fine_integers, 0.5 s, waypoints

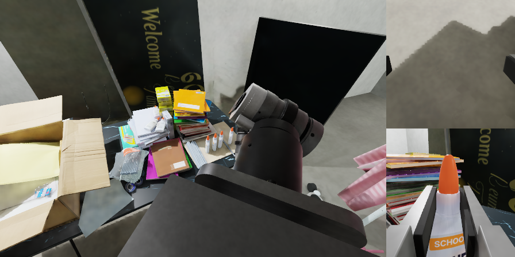R 174 -898 176, 99 -4 14, -4 -100 0, 15. L 648 409 -288, 75 -1 -66, 0 -100 2, 82. Base. Head -66 41. Camera 97 -70 741, 31 -68 -66, -91 -42 0
17352,-89795,17609,20395,-417,23421,1508,64812,40851,-28831,28477,142,12943,8200,0,0,0,-11470,7197

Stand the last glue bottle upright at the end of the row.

17707,-83601,8355,20102,-441,23803,0,64810,40848,-28842,28481,151,12957,8200,1,1,-2,-11460,7200
